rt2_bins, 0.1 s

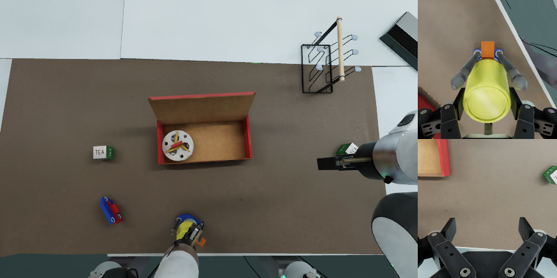R 480 -327 353, 0 0 -100, 8 -100 0, 88. L 239 64 164, 1 0 -100, -84 55 -1, 63. Camera 458 11 882, 15 -2 -99, 1 -100 2

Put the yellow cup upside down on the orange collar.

0 128 128 128 128 128 128 0 128 128 128 128 130 128 23
